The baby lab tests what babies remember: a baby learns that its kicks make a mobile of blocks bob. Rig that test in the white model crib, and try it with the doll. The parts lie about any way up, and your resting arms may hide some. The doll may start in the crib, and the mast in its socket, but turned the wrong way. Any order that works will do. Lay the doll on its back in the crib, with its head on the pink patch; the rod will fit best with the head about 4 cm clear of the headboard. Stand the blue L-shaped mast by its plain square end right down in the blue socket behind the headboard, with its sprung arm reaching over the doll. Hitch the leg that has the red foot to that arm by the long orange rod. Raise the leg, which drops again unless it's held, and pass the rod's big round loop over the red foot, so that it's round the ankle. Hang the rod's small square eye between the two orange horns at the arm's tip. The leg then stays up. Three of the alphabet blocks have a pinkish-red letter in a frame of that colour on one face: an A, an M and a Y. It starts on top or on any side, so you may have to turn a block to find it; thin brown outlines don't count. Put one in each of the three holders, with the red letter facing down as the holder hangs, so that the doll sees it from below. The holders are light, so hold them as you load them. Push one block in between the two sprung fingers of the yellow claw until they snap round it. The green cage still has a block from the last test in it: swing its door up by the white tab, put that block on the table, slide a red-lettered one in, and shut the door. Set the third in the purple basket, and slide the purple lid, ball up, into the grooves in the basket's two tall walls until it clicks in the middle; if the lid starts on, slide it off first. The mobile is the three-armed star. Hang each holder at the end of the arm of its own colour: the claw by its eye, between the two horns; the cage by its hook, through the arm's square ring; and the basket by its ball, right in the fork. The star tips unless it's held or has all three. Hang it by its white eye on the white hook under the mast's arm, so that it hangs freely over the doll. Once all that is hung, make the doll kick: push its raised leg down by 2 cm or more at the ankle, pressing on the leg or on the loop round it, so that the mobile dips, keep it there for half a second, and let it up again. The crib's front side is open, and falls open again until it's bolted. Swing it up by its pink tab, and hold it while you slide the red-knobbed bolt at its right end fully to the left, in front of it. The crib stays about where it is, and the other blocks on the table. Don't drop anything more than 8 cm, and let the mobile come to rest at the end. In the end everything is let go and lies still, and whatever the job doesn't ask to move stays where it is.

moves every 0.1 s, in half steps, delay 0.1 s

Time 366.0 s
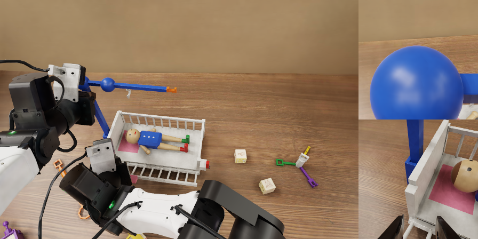C553 R446655336478546586597500525026 L439619361515545588599498484014

L493496497
L493502497
L494508495496500505490
L494514495494498504490
L495520493494498504490
L495526493494500504490
L495528493492500503490
L495526493494500504490
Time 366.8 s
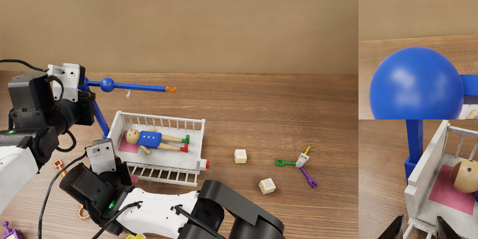C553 R446655336478546586597500525026 L439619361515545588599498484014

L494524495494500504490
L494524495494498504490
L494524495494498504490
L494524495494498504490
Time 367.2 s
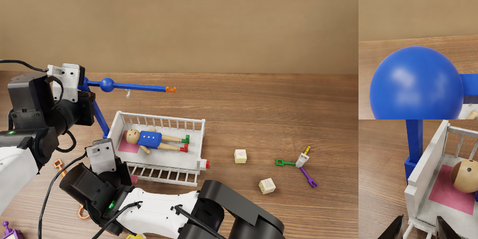C553 R446655336478546586597500525026 L439619361515545588599498484014

L495524496494500504490
L495524496494500504490
L495524496494500504490
L495524496494500504490
L495524496494500504490
L499520497494500504490
L503516499494500504490
L503514499494500504490
L504510500494500504490
L505508503494500504490
L507504503494500504490
L506498505496500505490
L507494508
L507492508
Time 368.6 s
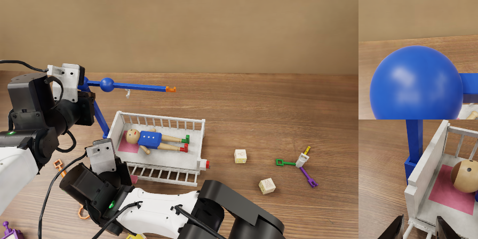C553 R446655336478546586597500525026 L439619362516545588599498484014

L508496506
L507500503496500503490
L507506503495500502490
L506510501494500504490
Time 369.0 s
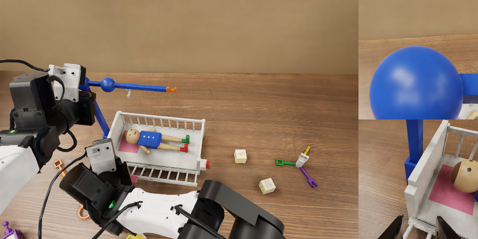C553 R446655336478546586597500525026 L439620362515546587599498484014

L506514501495500502490
L506516501
L506518501
L508516502
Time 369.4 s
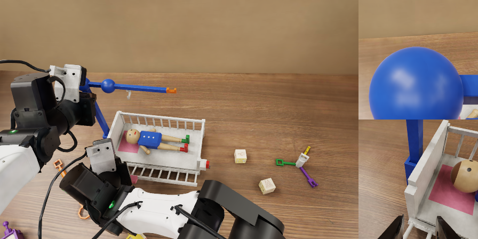C553 R446655336478546586597500525026 L439620362515547587599498484014

L507512503496500503490
L507510503
L508510502
L508510502
L506510501
L508510502
L508510502
L505508503
L504508502
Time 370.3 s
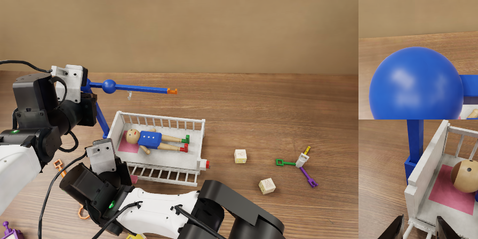C553 R446655336478546586597500525026 L440621362515547587599499484014

L504508502
L504508502
L504508502
L504508502
L502508501497500501524
L502508501497500501524
L502506501498500499517
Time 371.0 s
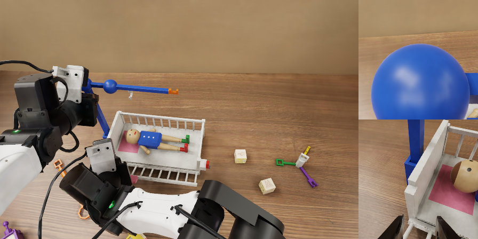C553 R446655336478546586597500525026 L440624362514550586599499485036

L504486502
L504480502506502501500
L502480501
L502482501
L502482501
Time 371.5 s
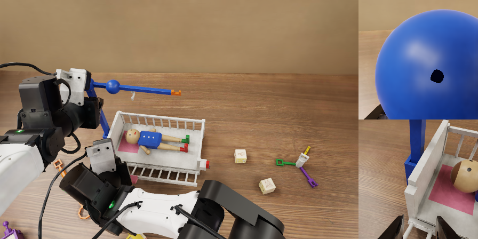C553 R446655336478546586597500525026 L440624362514550585599499484037

L495472491507500499500
L492460480509498500500
L490460471507498499500
L490476466
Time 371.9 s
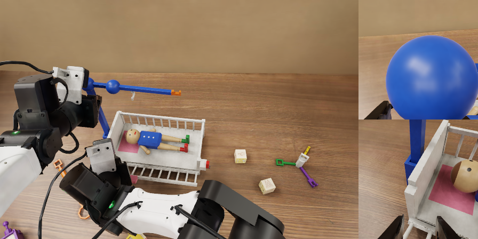C553 R446655336478546586597500525026 L440619360514546588599500484037

L492494476
L489504477
L489506477
L491504478
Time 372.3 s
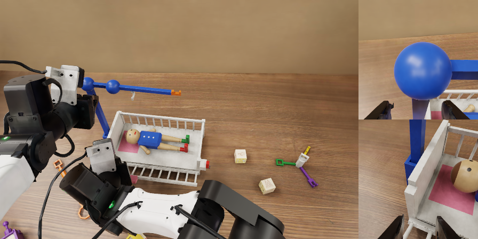C553 R446655336478546586597500525026 L439616356514546588599500485037

L492502480
L490504480
L491506482
L494506481494502499500
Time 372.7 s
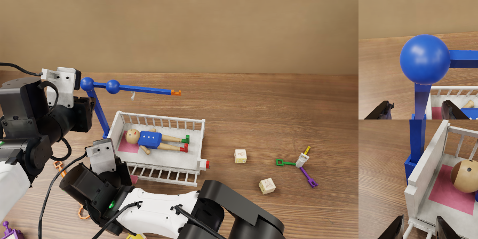C553 R446655336478546586597500525026 L439615354513546588599501485037

L494508479494502499500
L494504484
L496500489
L497506492
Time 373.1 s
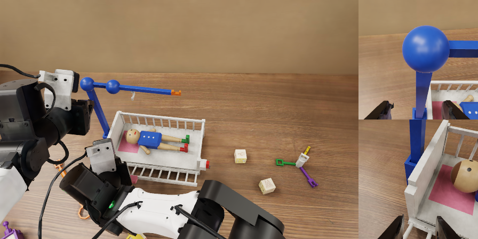C553 R446655336478546586597500525026 L438615352513547587599501485037

L496510494
L496510494
L496510494
L498508495
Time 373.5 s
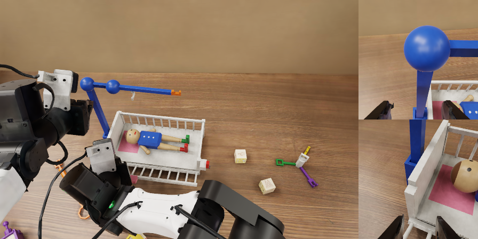C553 R446655336478546586597500525026 L438616352513548587599500485037

L502504496
L501502498
hold
hold
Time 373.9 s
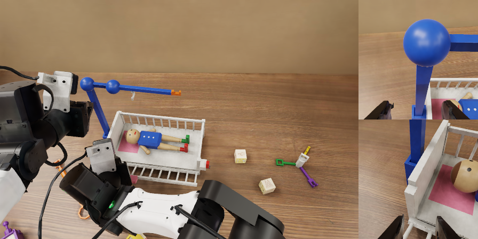C553 R446655336478546586597500525026 L438616351514548587599500484037

hold
hold
R484482497499496502513 L497472488504498500500
R470464492498492504513 L495444478509498500500
R452456485496484505507 L492418467513496500500
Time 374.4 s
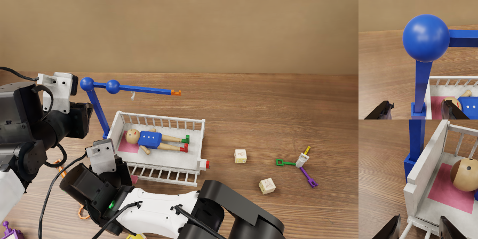C553 R446655336479548585597498525038 L438615349514549586599499485037

R439454479493480505500 L488400465515496501500
R439460475492478503500 L489390468517496502500
R433478468487472498500 L482388469515494501500
R430500461483466494500 L478394467511494501500
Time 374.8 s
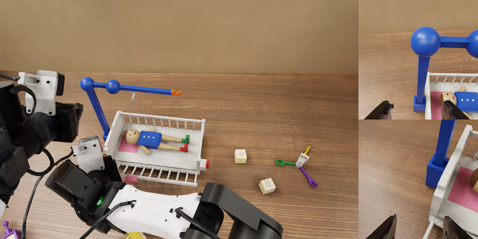C553 R436650331469553579593500536038 L435603340511547587599500488037

R430524457480464490500 L472438493500492500500
R431538455478462490500 L473478520494492499500
R439540457482466491500 L476506540494492499500
R445532462485470495500 L477514547496494500500
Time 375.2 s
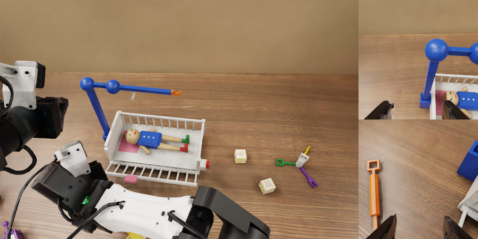C553 R429656326463563568587499549038 L432602340508551586600499492037

R459518474490478497500 L484496537
R466514479492482498500 L485490535504496500500
R470512483494484499500 L489488537506496501500
R474510485495486497500 L491488533506496501500
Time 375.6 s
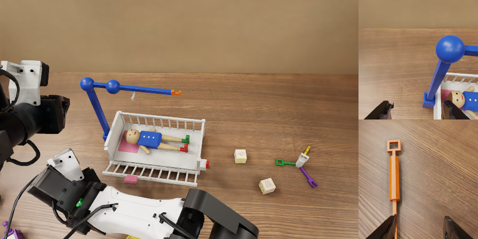C553 R425660322458568561582500557038 L430604345507552585600498493037

R476510486495488497500 L490490531506496501500
R476508486496488498500 L490488529506496501500
R475506488497490501500 L490494529504496500500
R480502490499490502500 L491496522
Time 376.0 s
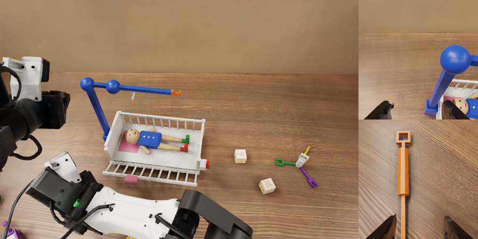C553 R423662320457570557580500560038 L429604348507550586600499493037

R482504491497490501500 L491494522
R483504489498490499500 L490492524504496502500
R481506489498490499500 L489492528504494500500
R484504492498492499500 L489490523504494500500
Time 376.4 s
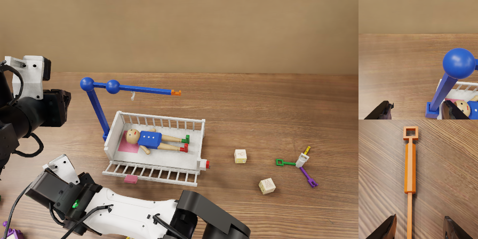C553 R422664319456571555578501562038 L429605349507550586600499493037

R486500493499494502500 L489490517504494502500
R487494496 L490490515504496502500
R488494497 L490490515504496502500
R487494498 L491490514
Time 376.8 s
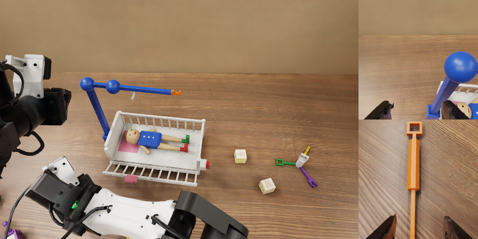C553 R421665319456572553578501563038 L429605350506549587600499493037

R488494497 L491492514
R489494499 L492490512
R491494500 L496488509
R495496502 L497484505
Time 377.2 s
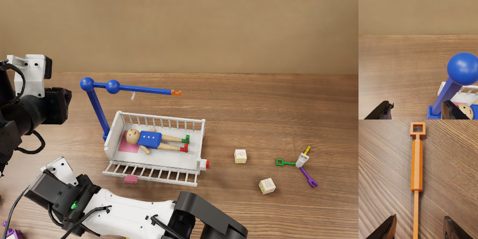C553 R420664318455572553577501564038 L428606351506550587600499493037

L498484504
L499490502
hold
hold
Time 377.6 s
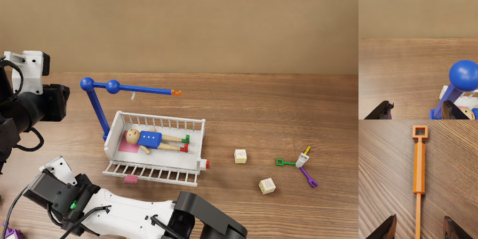C553 R420664318454571553576501564038 L428604352505548587600500494037

hold
R491510514
R482520527500504500500
R480530532
R489536532500504496500
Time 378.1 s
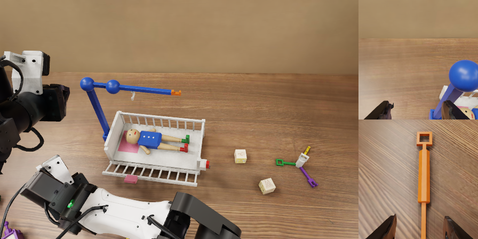C553 R416666320453570553576502565038 L428604352505548587600500494037

R499524524
R503518526
R504514529
R506512529
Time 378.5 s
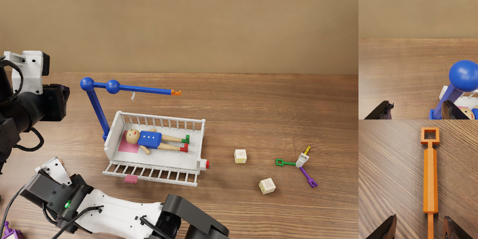C553 R413670322453570554576502565038 L428604352505548587600500494037

R509518527498504495500
R508516524498504495500
R504514524
R507514523
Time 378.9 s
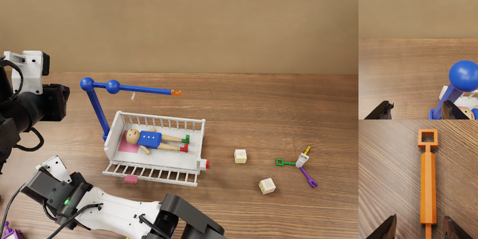C553 R412672324454571554577501564038 L428604352505548587600500494037

R508516524
R511514523
R511510519
R513506515
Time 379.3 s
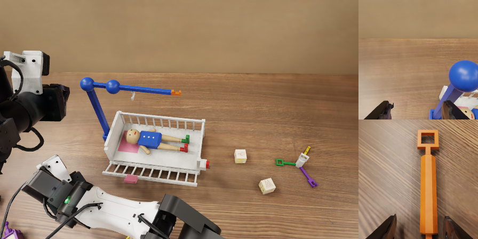C553 R412674325454571554577501564038 L428604352505548587600500494037

R511502514
R511502514
R511502514
R512504512
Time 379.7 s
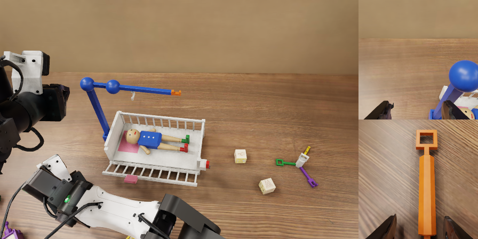C553 R412674326455571554577501564038 L428604352505548587600500494037

R509504509
R505504503
R503504499
R502504496
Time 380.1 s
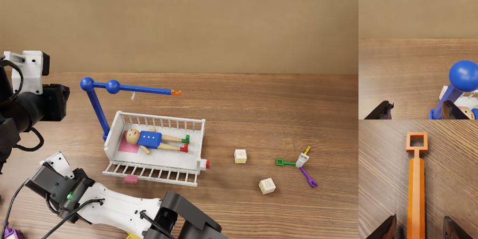C553 R413674327456571554578501563038 L428604352505548587600500494037

R502504496
R502504496
R502504496
R502504496
R502504496
R502504496
R501504498
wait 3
R500500500498500499467
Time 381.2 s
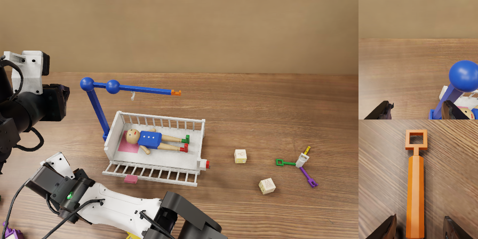C553 R413674327456572554578500563038 L428604352505548587600500494037

R500500500498500499467
R498496499500500500487
R497496501500500500493
R497496501500500500493
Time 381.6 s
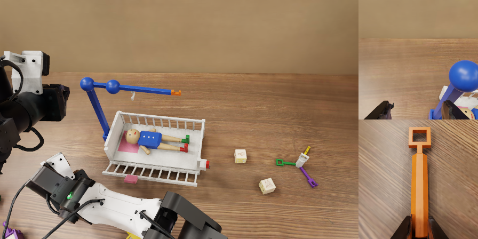C553 R414674327456572553578500563013 L428604352505548587600500494037

R497496501501500503493
R496496503
R497498501
hold
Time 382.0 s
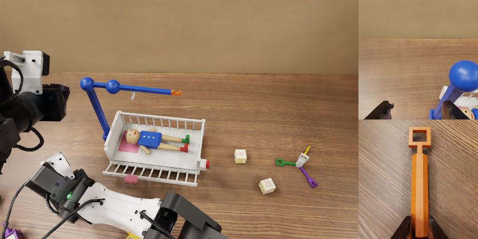C553 R413674327456572554577500563013 L428604352505548587600500494037

hold
hold
hold
hold
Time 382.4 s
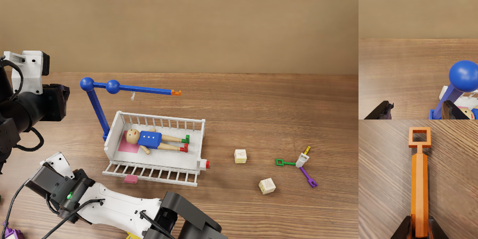C553 R413674327456572554577501563013 L428604352505548587600500494037

hold
hold
hold
R502470501 L513480486504498495500
R502444501501500503490 L525458472506498492500
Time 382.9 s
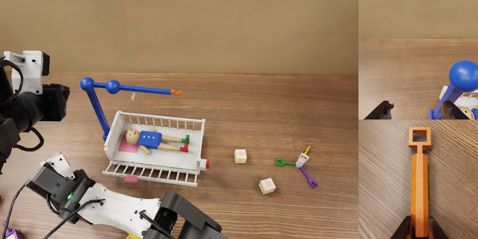C553 R413674327455572554577501563013 L428604352505548587600499495037

R529442492501498498490 L532446458507496486500
R553442481502496496490 L533438450509494482500
R571444477501494494490 L534442448507492481500
R555446487502494496490 L525460459503494484500
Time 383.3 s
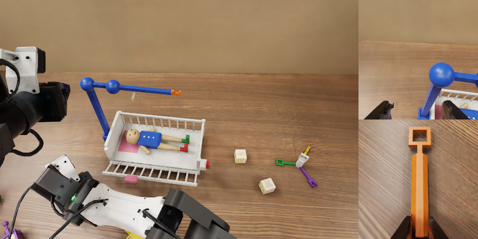C553 R422674323460576551576497564013 L433595345507545589600492496037

R550430493506490505490 L524470460499492479500
R551414496514488513490 L526478455495488473500
R561400494515484514490 L534476448495488469500
R538404500514488513490 L523476462500488478500
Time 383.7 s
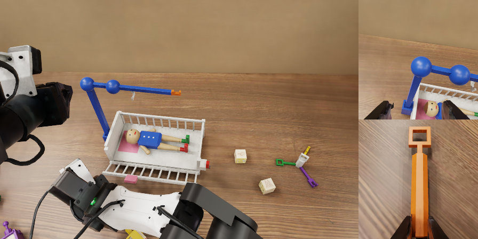C553 R434668320456573551573496569013 L439590337510546588598480500037

R535404501514484513490 L519476465499486475500
R540408500515482514490 L521486461493486472500
R552410494516480512490 L524488456492486470500
R550398498520478514490 L524484456496484467500
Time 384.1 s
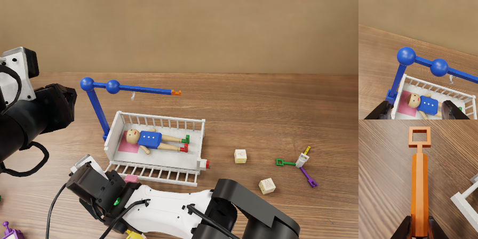C553 R441661320449569552568496573013 L443588332511547587595469505037

R548392497522476515490 L523486458496482467500
R549396495520476514490 L521492461494482466500
R548396497521474512490 L518498467492480467500
R546396498523474513490 L515502469492480467500
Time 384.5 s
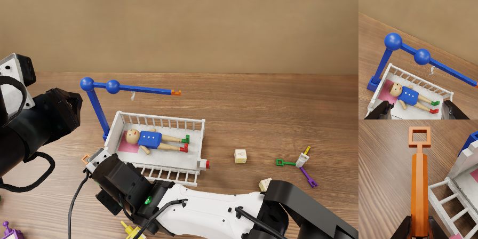C553 R451649319441562552561493579013 L448586326514547587588454511037

R546396498524472514490 L514504471491480469500
R543394499524472514490 L512506475492480470500
R541394502525470512490 L510506478493480472500
R538392503527468513490 L509510482493480472500
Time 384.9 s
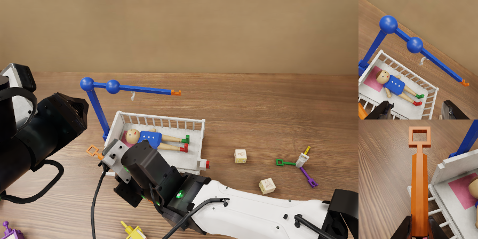C553 R459637321432553550553488584013 L452586322515548586579442519037

R536392504528466511490 L510518485493482474500
R533392505528466511490 L511526486493482474500
R531398504526466510490 L513534486490484475500
R527398509527464509490 L514546489488482474500
